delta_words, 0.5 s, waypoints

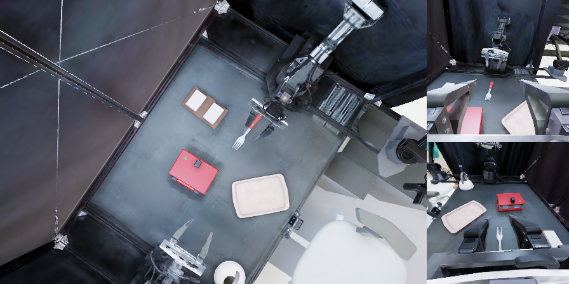R 129 1003 96, -58 31 -75, -80 -7 60, 44. L -44 890 -205, 55 2 84, 84 -7 -54, 63. Camera 1182, -1 100 7, 100 1 0

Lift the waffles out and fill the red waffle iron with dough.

R right 3 down 62 away 23 tipaway 8 cw 1 tipright 7 open 1 L right 0
